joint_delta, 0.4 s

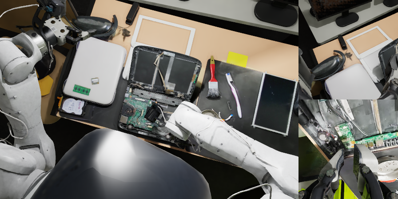R joints -9 -61 -20 -105 -23 3 71, 291 -81 53, -1 -1 -100, 99 -16 -1, 15. L joints 83 -82 -122 -127 46 -33 -69, 449 334 340, 89 -31 -34, -33 -95 1, 117. Camera 190 -8 1045, 16 7 -99, 41 -91 0

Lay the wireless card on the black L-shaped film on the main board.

R572539506499537403503509 L529615535524418533429484
